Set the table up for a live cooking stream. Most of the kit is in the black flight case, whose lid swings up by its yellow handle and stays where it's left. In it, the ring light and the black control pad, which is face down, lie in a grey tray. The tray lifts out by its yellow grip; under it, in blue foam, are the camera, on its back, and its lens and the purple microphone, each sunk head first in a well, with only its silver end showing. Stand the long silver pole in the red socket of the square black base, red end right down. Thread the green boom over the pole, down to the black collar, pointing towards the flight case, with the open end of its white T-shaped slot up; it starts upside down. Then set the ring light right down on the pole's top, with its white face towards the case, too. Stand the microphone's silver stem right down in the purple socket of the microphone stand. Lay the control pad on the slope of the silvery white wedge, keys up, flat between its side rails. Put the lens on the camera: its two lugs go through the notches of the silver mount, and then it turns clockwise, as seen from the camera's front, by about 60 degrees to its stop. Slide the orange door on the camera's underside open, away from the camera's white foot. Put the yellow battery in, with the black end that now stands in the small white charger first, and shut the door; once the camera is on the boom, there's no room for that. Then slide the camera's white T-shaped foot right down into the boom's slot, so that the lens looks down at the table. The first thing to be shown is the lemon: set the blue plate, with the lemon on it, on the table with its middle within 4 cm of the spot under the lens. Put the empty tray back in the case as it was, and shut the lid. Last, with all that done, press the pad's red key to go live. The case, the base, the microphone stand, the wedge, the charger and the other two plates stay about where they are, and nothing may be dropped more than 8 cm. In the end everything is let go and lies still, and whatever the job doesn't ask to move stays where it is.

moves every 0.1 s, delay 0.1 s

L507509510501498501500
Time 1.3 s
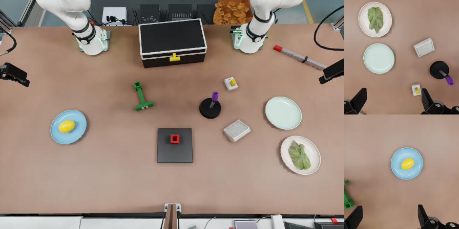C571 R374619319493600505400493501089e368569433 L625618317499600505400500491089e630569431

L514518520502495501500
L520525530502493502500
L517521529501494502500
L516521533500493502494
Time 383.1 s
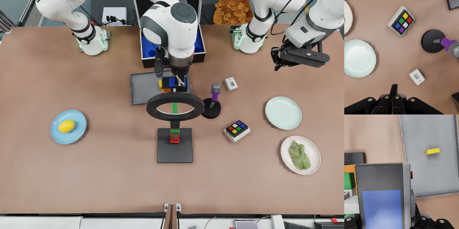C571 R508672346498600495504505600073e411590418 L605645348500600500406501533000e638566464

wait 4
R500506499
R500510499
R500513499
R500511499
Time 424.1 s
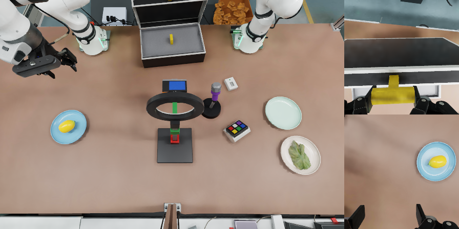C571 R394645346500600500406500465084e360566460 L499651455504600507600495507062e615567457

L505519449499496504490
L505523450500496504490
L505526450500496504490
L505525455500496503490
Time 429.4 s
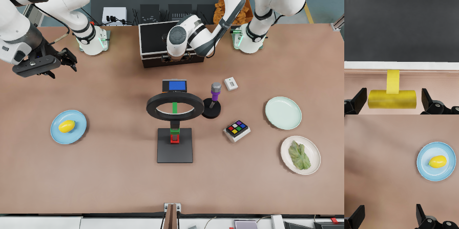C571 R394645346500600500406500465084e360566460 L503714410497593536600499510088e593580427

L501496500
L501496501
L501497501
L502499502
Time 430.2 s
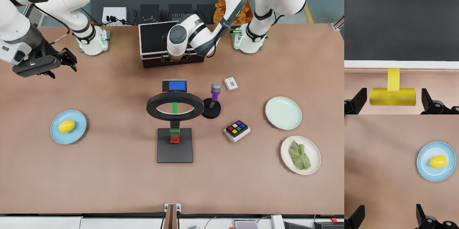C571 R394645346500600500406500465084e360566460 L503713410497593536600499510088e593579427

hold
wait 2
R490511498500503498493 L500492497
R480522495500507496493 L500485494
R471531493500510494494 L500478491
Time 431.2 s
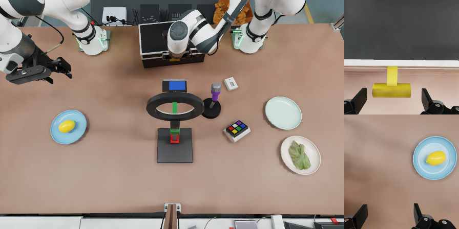C571 R385654344506600500403506475074e359566460 L505706408498593536600499510088e596577429

R479525494499508495500 L497482490
R477526493499508495493 L497489492
R476528491499509494493 L497496495
R472533489499511494494 L497500496
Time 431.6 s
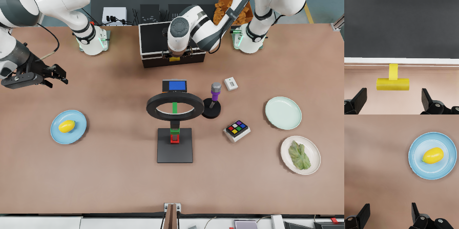C571 R377663343514599497402513485064e357566460 L505701407497593536600499510088e598576430

R477527490500508496500 L497501497
R476530489500508496493 L497501497
R475531488500509495493 L497501497
R471535486500510494493 L497502498
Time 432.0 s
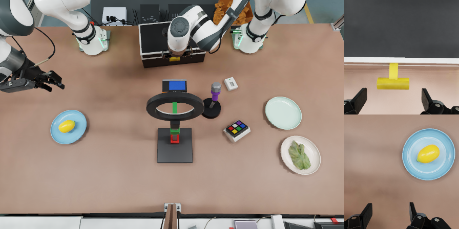C571 R370670341519598495402519493060e357566458 L505701406497593536599499510088e598576430

R475529489501508496500 L497502498
R473530489501508497493 L497503499
R473532487500509496493 L498503500
R470536486500510495494 L499502500
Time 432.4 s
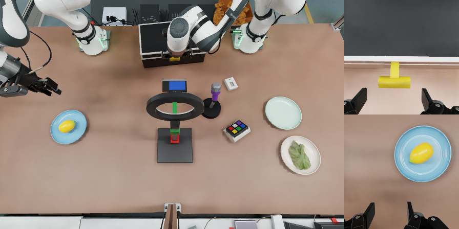C571 R362679339526596493404526503050e357566453 L504701406497593536600499510088e597576430

R475529489500508497500
R472531489501508497494
R472532488500509497494
R468535486500510496494
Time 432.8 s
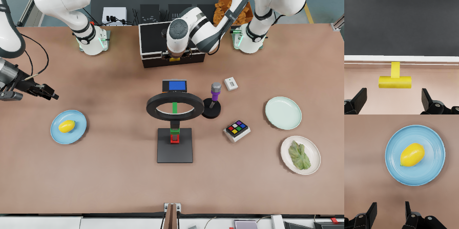C571 R356686337530595490406531511047e358566447 L504702406497593536600499510088e597577429

R472529489501508498500
R470531488501508498493
R469531485501509497493
R465534482500510496494
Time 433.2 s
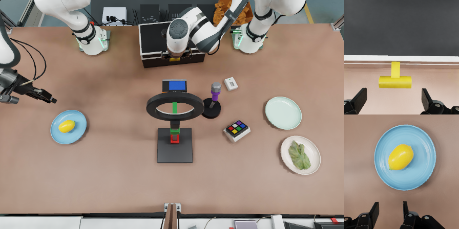C571 R349694336535593486410537521040e359568439 L504702406497593536600499510088e597577429

R470528485501507498500
R468531485502507498493
R469532484502507497493
R468533484501508495494
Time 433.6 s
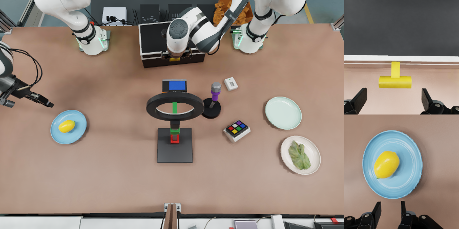C571 R340702334538591481414542529033e361570429 L504702406497593536600499510088e597577429

R473528486502506496500
R476526487502505496493
R481523487502504496493
R485520487501503496494
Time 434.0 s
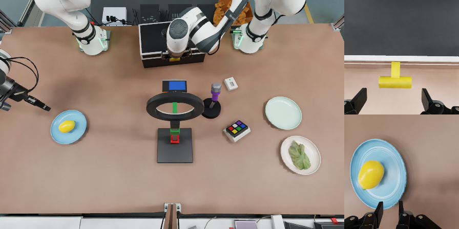C571 R332710332540589478419545537026e361574420 L504702406497593536600499510088e597577429

R487518488501502497500
R489516489501502497500
R492514490501501497500e493513480
R493513491501501497500e492512482
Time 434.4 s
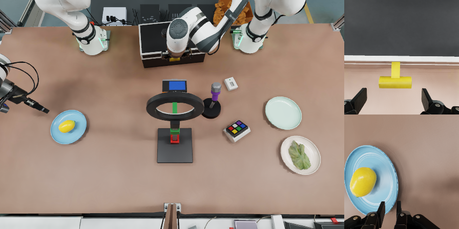C571 R327714331541588476422548541023e360577414 L504701406497593536600499510088e597577429

R494512491501500497500
R493511491501501497500
R494511491
R496510492
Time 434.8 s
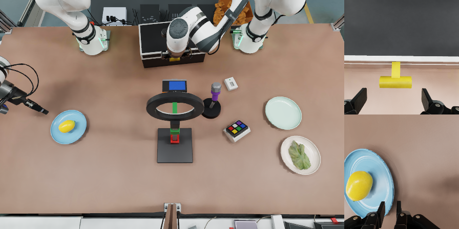C571 R325716330542587475424549543023e358579412 L504701406497593536600499510088e597576429

R499509493
R500507493
R501506493
R501505494
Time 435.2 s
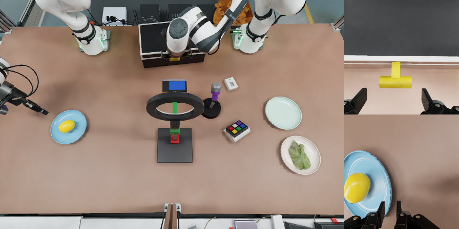C571 R325717330542587475424549543023e358580411 L504701406497593536600499510088e597576429

R501505494
R500505495
R499504496
R499503498
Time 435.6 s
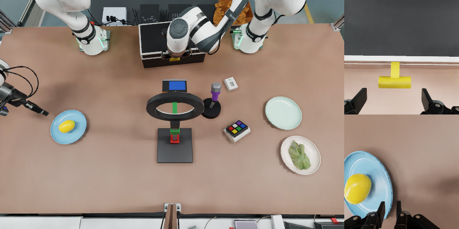C571 R325718329543587476424550542023e358581409 L504701406497593536600499510088e597576429

hold
hold
R501498501
R501497501
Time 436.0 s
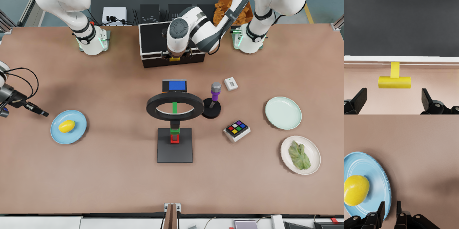C571 R325719328543587477424549542023e358582408 L504701406497593536600499510088e597576429

R501497501
R501497501
R501497501
R501497501
R501497501
R508507497
R514514493498500500500
R517520492
R513524495
R507527497501501503500
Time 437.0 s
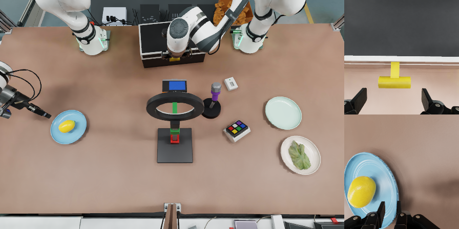C571 R329720325546585474425552541023e358582407 L504701406497593536600499510088e597576429

R503526498501501503500
R501524499501501504500
R500521498501500504500
R498518498501500503500
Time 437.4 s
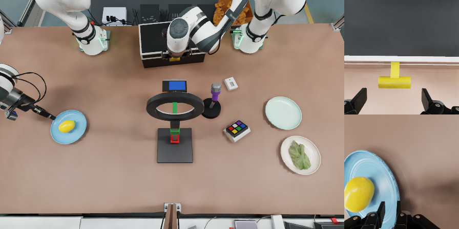C571 R332725325546585474425553541023e359584404 L504701406497593536600499510088e597576429

R498517498501500503500
R497517497501501503500
R497517496501501503500
R498518496501500503500
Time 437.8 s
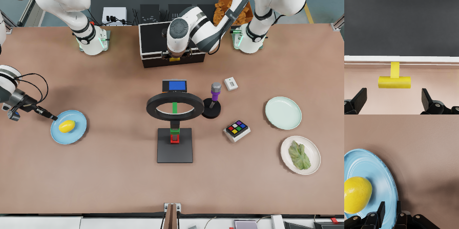C571 R333727325546585474426553541023e359585403 L504701406497593536600499510088e597576429

R497516496501500504500
R496514497501500504500
R495512497501500504500
R495511497501500503500
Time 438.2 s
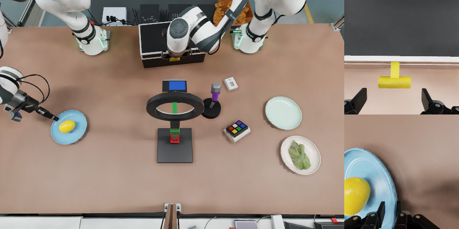C571 R334728324546585474425552541023e359586402 L504701406497593536600499510088e597576429

R494511497501500503500
R494511498501500503500
R495510498
R497508499
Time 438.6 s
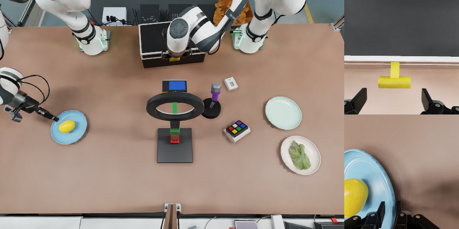C571 R333730324544586475424551541023e359587401 L504701406497593536600499510088e597576429

R499504499
hold
hold
hold
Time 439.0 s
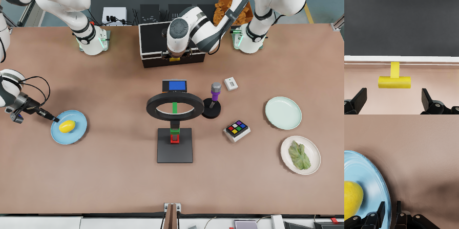C571 R333731324543587475424550541023e359588400 L504701406497593536600499510088e597576429

hold
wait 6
R501499501500501500477
R501499501500501500477
R501499501500500500478
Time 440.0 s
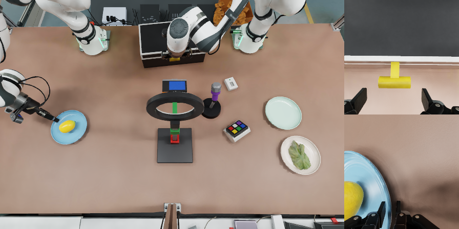C571 R332731323543587475424550542014e360588400 L504701406497593536600499510088e597576429

R501499502500500500493
R501499502500500500493
R501499502500500500493
R501499502
R501499502
R501499502
R501499502
R501499501
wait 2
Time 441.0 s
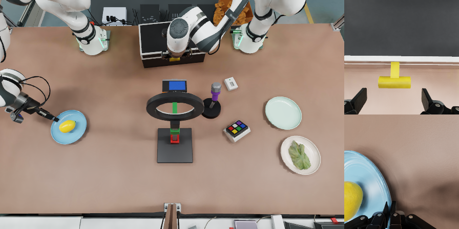C571 R333731324543587475424550542007e360588400 L504701406497593536600499510088e598576429

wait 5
R499487500 L510494494499491499500
R500475500 L520488488499483497500
R502467501 L530482484499476496500
R505462503 L537477483499473495500
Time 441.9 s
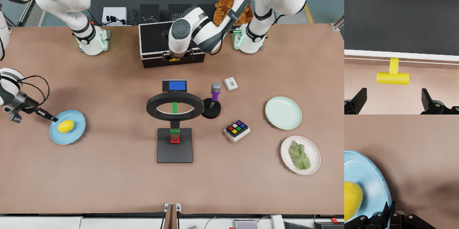C571 R332728323542587473424550541007e360586402 L506701403496594535598497517088e599575430

R517465506502498499493 L539474484499471495500
R527470508503497499493 L539474486499470495500
R539481511504496499493 L536476489500472496500
R546489512504495499493 L533478491500474496500
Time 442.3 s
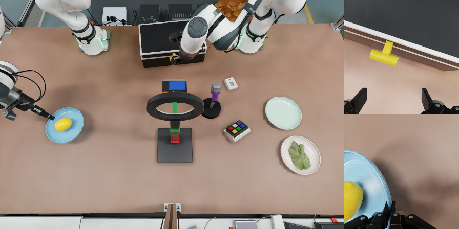C571 R338717323544586473423551538007e362580409 L518694396492594532589493545088e608571436

R541495511504495500493 L527481493500478497500
R541498510503495501493 L525482493500478497500
R541499509503495502493 L524482493501478497500
R539498507503496501493 L523483493501479497500
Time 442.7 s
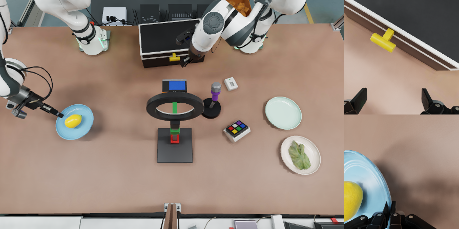C571 R350716325546586476421551534007e365577413 L525690392489595529579490560088e613568441

R541497507503496501493 L524482492501479497500
R543496506502496501493 L525481492501478497500
R538496505502496501493 L524481494501480497500
R540497505502496501493 L525480494501479497500
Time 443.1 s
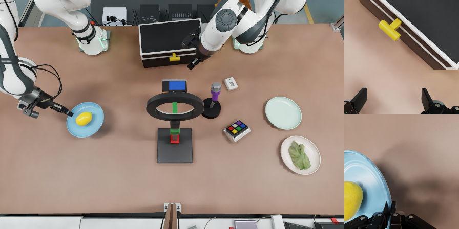C571 R365716327547586480419551529007e368576416 L533687387487596526564489576088e618567445

R542497505502496501493 L527480494501479496500
R539497504501497501493 L525481495501480496500
R541497503501497501493 L527480494501480496500
R543497503501497500493 L529480493501479496500
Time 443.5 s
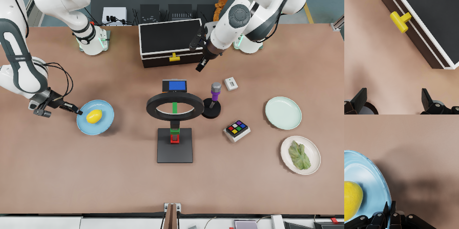C571 R376716329547587483417550524007e371575418 L538683384484596523550488586088e622566449

R541497502501498500493 L528481493501481496500
R543497502501498500493 L530481493501481495500
R544497501501497500493 L531480492501480494500
R541497501 L529482493501481494500
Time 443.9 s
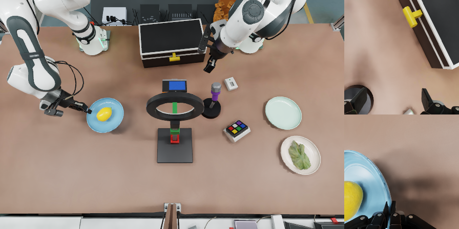C571 R389716331548587486415550520007e373574420 L545679380483596520533487594088e626565453

R543497500501498500493 L530481492500481495500
R545497501501498500493 L531481492500480495500
R542497500501498499493 L529482493500481495500
R544497499500498499493 L530481493501480495500
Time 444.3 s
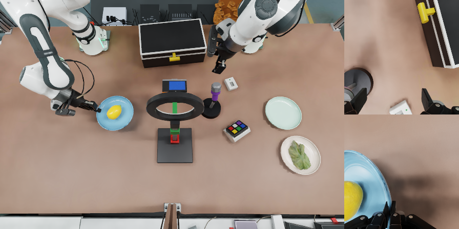C571 R402716333548587489414549515007e377574420 L552675376483597516514486598088e628565457

R545497498500498499493 L530480492501480495500
R543497497500498500493 L529481492501481495500
R546497496501498500493 L530481492501481495500
R548497495501497500493 L530481491500480494500
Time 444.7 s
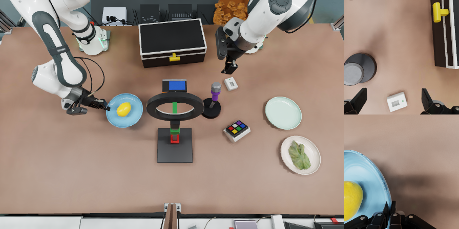C571 R415716335549587492414549510007e380574421 L560671371483598513493486599088e630566461

R545498493 L528482492500481495500
R546500493501498500493 L528481492500480495500
R548502493501497500493 L529480492501479495500
R545504492e512510486 L528481493501481495500
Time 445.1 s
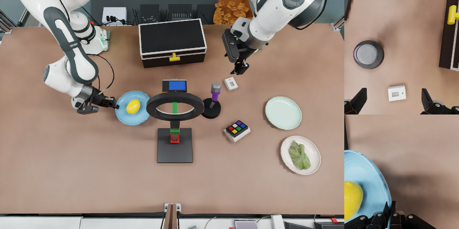C571 R427714337550587494414550506007e383575422 L566668368485598509476487596088e631566464

R547507492501497500493e514512483 L529479492501481495500
R548509492502497500493 L529478490501480495500
R544509491502497500493 L526478490501481495500
R545509490502497501493 L527478489501480495500
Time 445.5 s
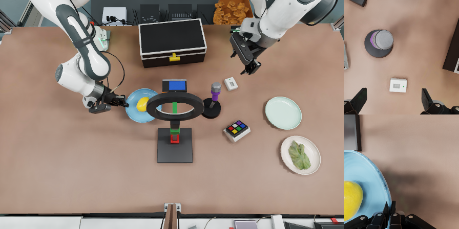C571 R440714339550586496414550501007e386576422 L574664365487599507458488590088e632566466

R548510490502497501493 L528477488501479495500
R546510491502497501493 L526478489501481495500
R549511492502496502493 L527478489501481495500
R550512493502496502493 L527477489501480495500
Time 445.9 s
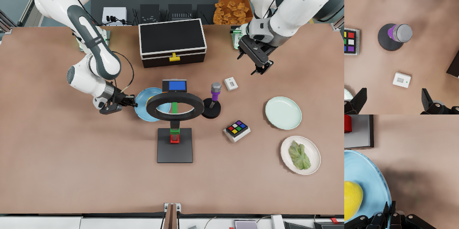C571 R452714339551586498414551497007e390578420 L581660361489599504442490581088e632566468

R547512492502497502493 L526478490500481496500
R549513493501497501493 L527477489500480495500
R550514493501496501493 L528477489501479495500
R547514493501497501493 L526478490501480495500
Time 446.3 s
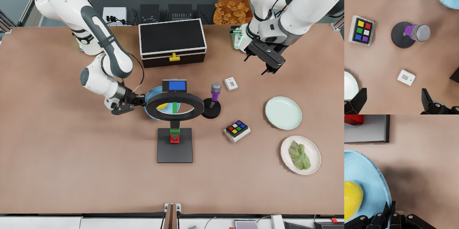C571 R467715341551586501414551492007e395581418 L589656356492600502426493567088e631566468

R541519492502498502493 L529476488501478495500
R534522491502498502493 L530476487501477495500
R524521490 L525479489501481495500
R517522490 L523481490501483496500
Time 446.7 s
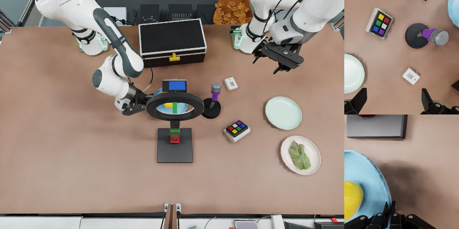C571 R475718341550586503414550489007e399584416 L596652353495600500415496553088e630566469

R512521490 L520483491501484496500
R510519491 L519484491501485496500
R510517491 L517485491502486496500
R510515492 L513487493502489496500
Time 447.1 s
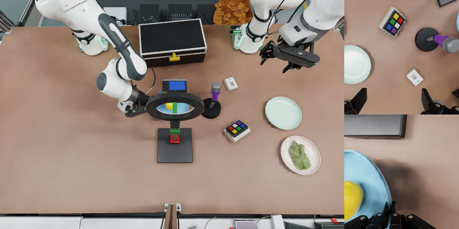C571 R477722341549587504414549489007e402587413 L602648350497600498408498539088e630566469

R510515492 L509490495502493497500
R510516492 L505493496502495497500
R509517492 L503495497502496498500
R509517491 L503495497503497498500
